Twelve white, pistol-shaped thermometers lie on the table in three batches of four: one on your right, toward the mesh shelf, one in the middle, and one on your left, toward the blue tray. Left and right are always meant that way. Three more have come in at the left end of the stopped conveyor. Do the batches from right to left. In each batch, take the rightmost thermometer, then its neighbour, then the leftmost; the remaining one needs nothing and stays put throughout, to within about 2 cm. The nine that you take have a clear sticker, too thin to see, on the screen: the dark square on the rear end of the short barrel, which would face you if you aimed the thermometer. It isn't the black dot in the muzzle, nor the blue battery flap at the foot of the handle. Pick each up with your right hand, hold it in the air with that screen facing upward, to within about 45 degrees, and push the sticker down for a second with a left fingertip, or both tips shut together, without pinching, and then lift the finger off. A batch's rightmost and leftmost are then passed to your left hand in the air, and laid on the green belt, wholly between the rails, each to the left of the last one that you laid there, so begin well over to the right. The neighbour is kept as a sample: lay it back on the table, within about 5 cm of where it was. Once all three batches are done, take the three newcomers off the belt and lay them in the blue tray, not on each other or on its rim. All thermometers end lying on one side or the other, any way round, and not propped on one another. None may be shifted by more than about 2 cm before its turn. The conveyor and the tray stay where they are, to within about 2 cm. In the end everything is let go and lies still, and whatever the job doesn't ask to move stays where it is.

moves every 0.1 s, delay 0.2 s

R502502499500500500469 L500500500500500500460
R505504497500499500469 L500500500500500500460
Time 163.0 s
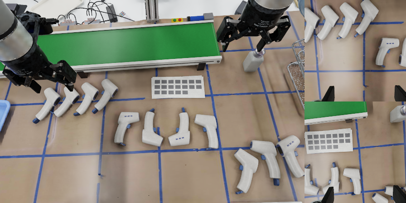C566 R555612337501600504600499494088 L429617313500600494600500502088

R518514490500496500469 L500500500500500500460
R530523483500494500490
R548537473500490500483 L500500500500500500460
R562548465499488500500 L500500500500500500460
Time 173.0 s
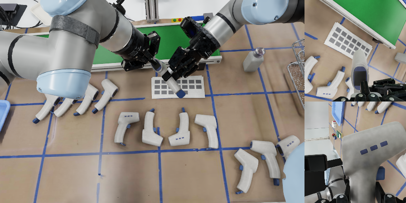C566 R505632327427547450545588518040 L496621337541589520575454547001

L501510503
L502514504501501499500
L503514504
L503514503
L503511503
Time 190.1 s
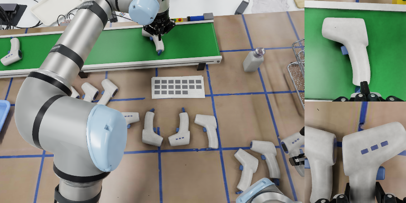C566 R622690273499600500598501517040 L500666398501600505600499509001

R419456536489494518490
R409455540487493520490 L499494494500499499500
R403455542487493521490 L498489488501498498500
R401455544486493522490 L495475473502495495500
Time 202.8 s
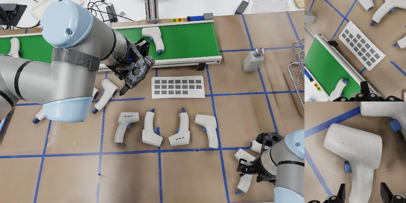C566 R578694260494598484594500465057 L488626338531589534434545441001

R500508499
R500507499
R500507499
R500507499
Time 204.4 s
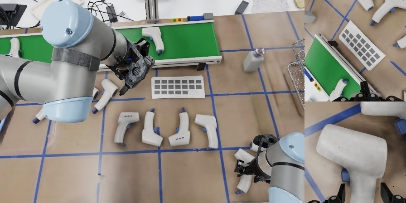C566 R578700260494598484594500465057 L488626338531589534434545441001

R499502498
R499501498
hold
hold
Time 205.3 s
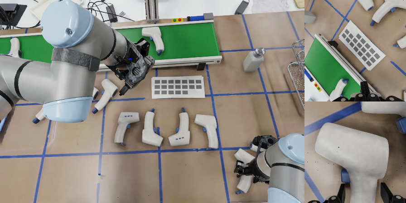C566 R578701259494598483594500465057 L488626338531589534434545441001

R500496500500500500460
R500492500500500500461
R500476501501500500461
R501461502501500500461
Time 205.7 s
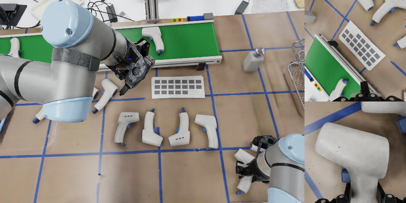C566 R578701259494598483594500465040 L488626338531589534434545441001

R497451505500503501490
R492445509499507502490
R478446521495519504490
R464448533491529507490
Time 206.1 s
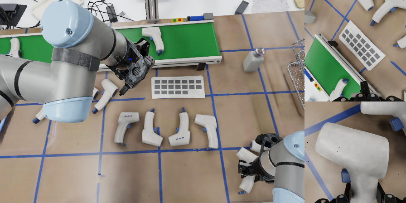C566 R578693259493598483593500464040 L488626338531589534434545441001

R449447547486541509490
R438447557481550510490
R430445564476555510490
R426444568472558510490
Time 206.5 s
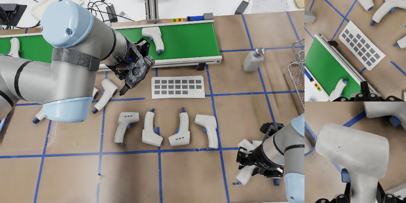C566 R570681266484597480583502445040 L488626338531589534434545441001

R424444570467558509490
R423443571464558508490
R423443572460556507490 L505499495
R423443572458554506490 L510498491
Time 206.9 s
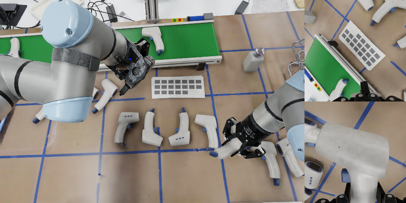C566 R553667282465589471549492413040 L488626338531589534434545441001

R423443573455551505490 L524495477
R423443573452549504490 L536491465
R423443573449546503490 L549488452
R423443572447543502490 L558486443
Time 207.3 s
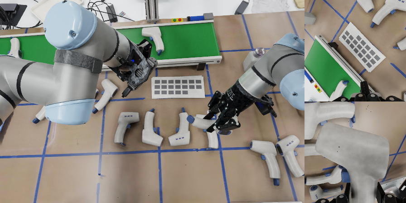C566 R535653299445575464508462408040 L490626336531589534433545441001

R429447567450537502490 L558486443
R436452561453532501490 L556487445
R451464547463523501490 L543490457
R465474534473516501490 L531492469499500499500
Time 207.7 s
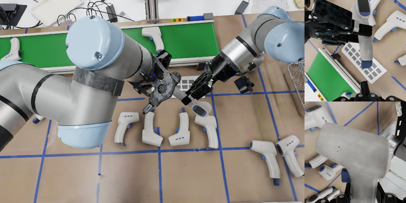C566 R516640316429557459479427434040 L503623324531589534433545441001

R479485521483510500490 L519494481
R488492512491506500490 L511496489
R494496507495503500490 L505497494
R497498504 L503497497
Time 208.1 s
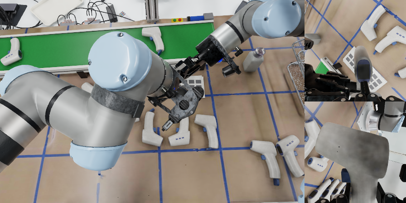C566 R507632325422546458471413459040 L512622315531589533434545440001

R499499502 L501498498
R499500502
hold
hold
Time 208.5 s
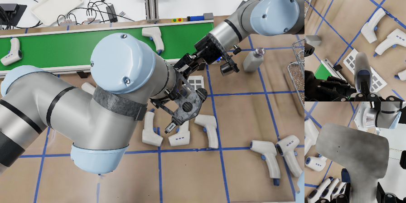C566 R506632326421545458471412462040 L513621314531589533434545440001

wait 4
L500504502501500501500
L501507503
L502513505
L503517506501500501500
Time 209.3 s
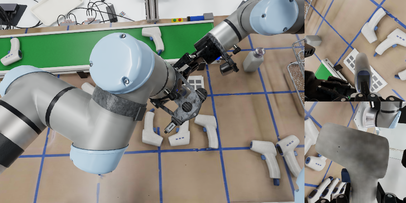C566 R505632326421544458471412463040 L513621314531589533434546440001

L504518506
L505518506
L504514504
L504511503
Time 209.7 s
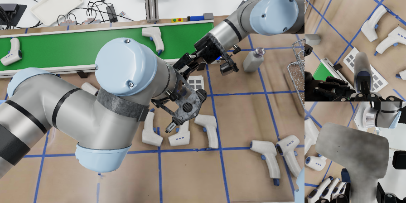C566 R505632326421544458471412462040 L513624316531589534434546441001

L503507502
L502504501
L501503500
L501502500
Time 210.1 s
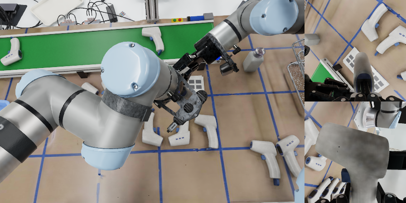C566 R505632326421545458471412462040 L514626316531589534433546441001

L501502500
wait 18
L499497498
L497493496
R500499499499500501490 L494487494501500499540
R500499500498500502490 L491481493502499498540
R500499500494500507490 L485483497507497491540
R500499500489500512490 L480489501510495486540
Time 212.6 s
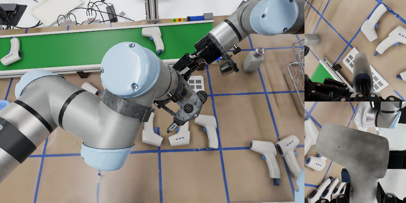C566 R505632326421544458471412463040 L513625316531589534434546441001

R499499501483500519490 L475496508517492477540
R499498501478500524490 L470502513522490471528
R499498501474500528490 L468508519527488466517
R499497502472501530490 L467511521530487464517
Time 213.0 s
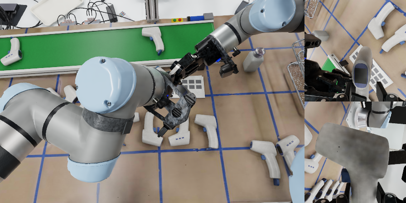C566 R505631325418533454479407470040 L509623316538582543441557443041

R500497502472501530490 L469513523531487465506
R500497503472501530490 L472514524530488466500
R500497503477501524490 L478513520526490472500
R500498503482501520490 L483511517522492477500
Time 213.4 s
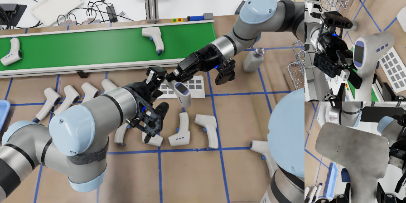C566 R505631325414502450503400492040 L502625322552557563466582454058

R500499503488500513490 L488508511515494484500
R500500502493500508490 L493505506510496490500
R500500501496500504490 L496503502505498495500
L498501501502499497500
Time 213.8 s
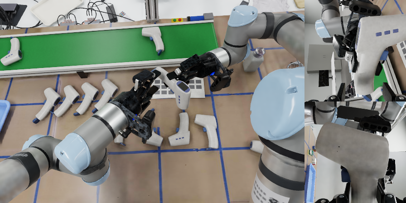C566 R505630326415478452520402508040 L498628327556533576487594469059

hold
hold
hold
hold
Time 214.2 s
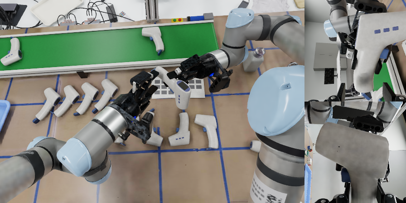C566 R505630326415475453523403510040 L497628327556528578491596472059

L502502504
L505504509500500499500
L508506516
L512508522500500497500
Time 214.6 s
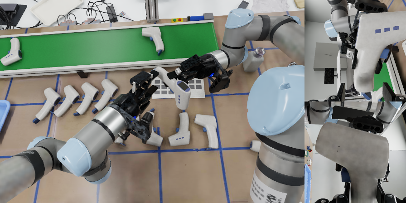C566 R505630326416475453523403511040 L497629328556528578491596472059

L513508522
L514507522
L511505517
L509503512
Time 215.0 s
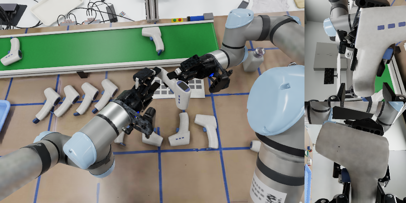C566 R505630326416475453523403511040 L499630332557527578493596472059

L506501507501500500460
L503500504501500501460
L502500502501500501460
hold
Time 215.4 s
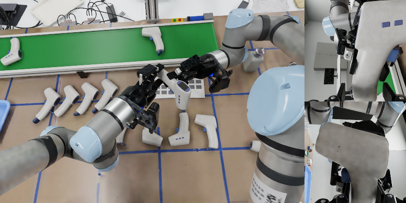C566 R505630326416475453523403511040 L501632335557527578494596472059

L501499501500500500460
L501499500500500500463
L500498500500500500463
L500499500500500500463
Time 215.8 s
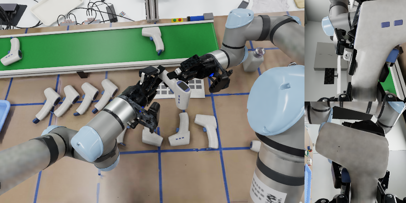C566 R505630326416475453523403511040 L502632336557527578493596472038

hold
hold
R500500500500500500519
R500500500500500500519
R504501502500500500519 L499498498
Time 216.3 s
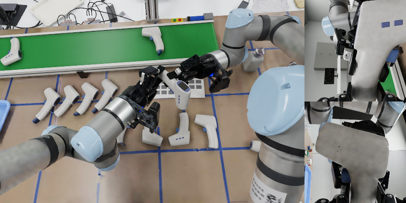C566 R505630326416475453523403511040 L502632336557527578493596472038

R508502504500500500519 L497497496
R519506510501500500516 L494497496500500502490
R530510516 L491498498500501503490
R534517514510502499500 L486501516498502512490
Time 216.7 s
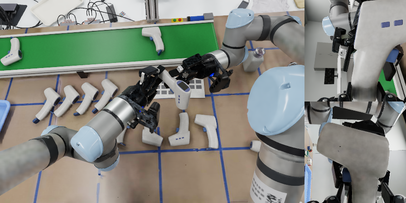C566 R506630326416475453523403511059 L502631335557527578493596472038

R535522510518503498500 L482505534496503519490
R532529500533504497500 L475511559494507530490
R529534491545504497500 L469514578492509539490
R528538484556502496500 L465520591490513544490
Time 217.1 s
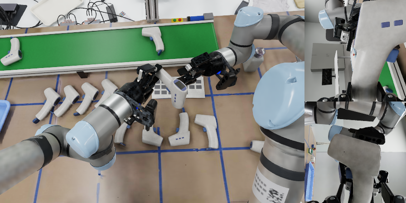C566 R513634329415479452522403503059 L499632338555533577485594471038

R527542481563500496500 L462523598488516547490
R527544479567496496500 L460527600486520548490
R527545479568492495500 L459532601485522548490
R527545479568487495500 L459537600483525547490
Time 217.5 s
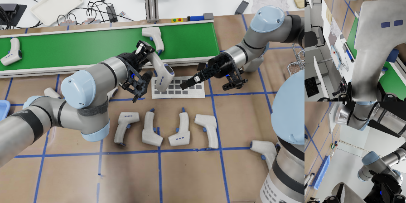C566 R519642326414503450519410462059 L491636360546556568451581467038

R528545479567483494500 L459541599481527545490
R528545479566478493500 L460547597479529543490
R528545479564474492500 L461551595477531541490
R529545479562470491500 L463554588477531537490
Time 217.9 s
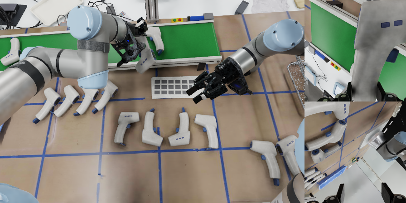C566 R526653320419534453523443421059 L481645385530580551418550471038

R529545479560466490500 L466556581476530534490
R529545479557461489500 L472554563480525526490
R529544479555458487500 L478552548484520520490
R529544479551455485500 L486550529489513513490
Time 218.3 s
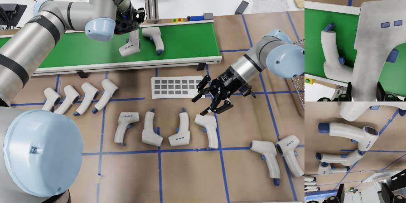C566 R533664315433563461541488410059 L473657407512595529402516487038

R529543479548452483500 L492548517493508507490
R529543479544449481500 L496546508496504504490
R529543479541447479500 L498544504498502502490
R529542479536445477500 L499537502
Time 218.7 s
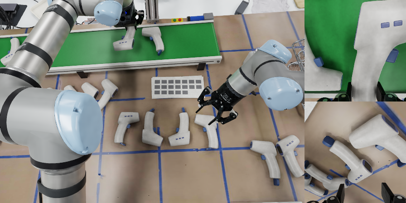C566 R539675309454585473572517432059 L468669416502598518400503499038

R529541479533445476500 L500532501
R526536481526450477500 L500525500
R523531484521455478500 L500518500
R517522488515467483500 L500512499500500500519
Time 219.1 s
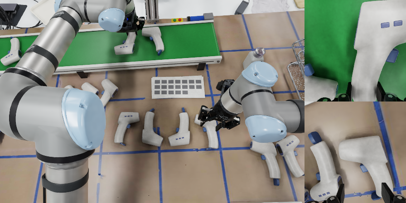C566 R546686304480597487596517477059 L468677417502599517400502500038

R512515492510477488500 L500508499500500500519
R507509495505487493500 L500501499500500500519
R504505498503493496500 L500496499500500500519
R502503499501496498500 L500479500500500500514
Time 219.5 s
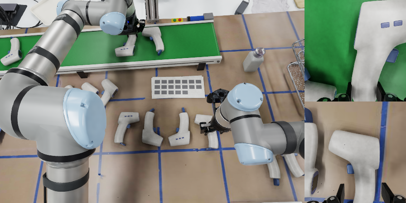C566 R551692301497600498600503509059 L468680417501599517400502500040

R501502500 L500463500
L500454501
L500451500
L500462500
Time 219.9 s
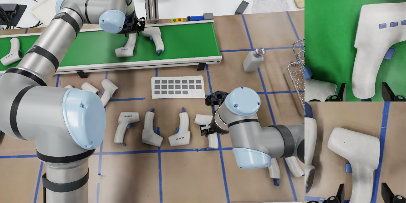C566 R551693300500600500599500514059 L468677417501599516400501500057

L501473500
L501483500
L501491500
L501495500
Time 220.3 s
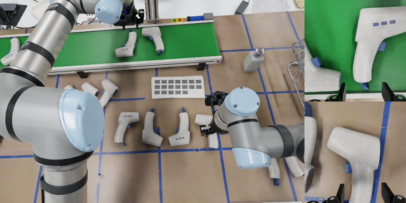C566 R551693300500600500599500515059 L468667417501599516400502500057

L500497500
L500498500
hold
hold
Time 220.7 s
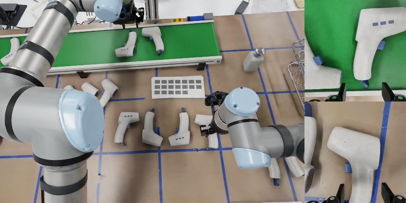C566 R551693300500600500599500514059 L468666417501599517400502500057

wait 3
R501502500
R501504499
R501506499
R501509499
R501510498
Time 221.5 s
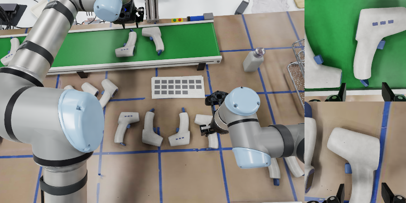C566 R552693300500600500599500514059 L468665417502599517400502500057

R501510499
R501510499
R501510499
R500511499
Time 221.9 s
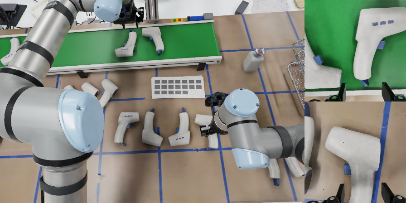C566 R552695300500600500599500514059 L468666417502599517400502500057

R500511499
R500511499
R500511499
R500511499
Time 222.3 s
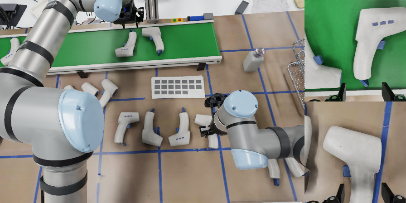C566 R552697300500600500599500514059 L468666417502599517400502500057

R500510499
R500509499
R500508499
R500506498
